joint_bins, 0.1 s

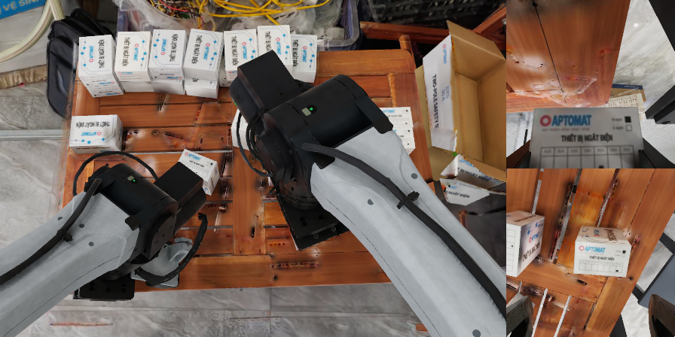R joints 36 97 86 -79 5 98, 255 -62 144, 4 -7 -100, -88 -47 0, 76. L joints -31 86 48 -75 -22 48, 151 213 63, -12 51 -85, -99 -14 6, 51. Camera 100 -15 703, 32 3 -95, 10 -99 0

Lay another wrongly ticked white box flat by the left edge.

129 129 126 129 127 131 199 127 132 127 129 127 126 25
